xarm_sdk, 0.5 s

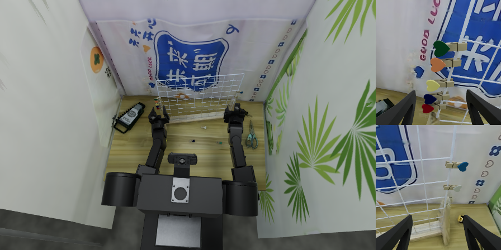R 547 -251 305, 96 -3 -29, -3 -100 1, 61. L 539 175 270, 99 14 5, 13 -97 22, 61. Camera -138 -29 1365, 47 2 -88, 6 -100 1
right.set_servo_cartesian([547.2, -251.0, 304.7, 177.6, -73.4, 0.7])
right.set_gripper_position(518)
left.set_servo_cartesian([538.8, 174.6, 269.6, 78.4, -77.0, 109.5])
left.set_gripper_position(519)

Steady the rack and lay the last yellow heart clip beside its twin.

right.set_servo_cartesian([594.9, -275.4, 364.5, 176.6, -81.6, 0.4])
right.set_gripper_position(529)
left.set_servo_cartesian([538.6, 174.6, 269.5, 78.5, -77.0, 109.4])
left.set_gripper_position(527)
